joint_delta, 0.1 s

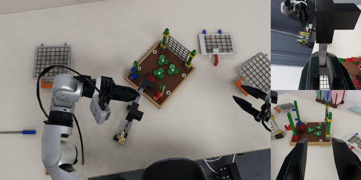R joints 10 -66 -41 -15 59 34 53, 271 -228 201, 69 68 -26, 70 -72 -2, 33. L joints -66 43 -34 36 -46 -66 -92, 283 46 219, -17 -95 -25, -30 29 -91, 9. Camera 81 62 938, 29 -2 -96, -8 -100 0

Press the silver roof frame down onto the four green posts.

R515527537528436436533501 L383557360460553421503491
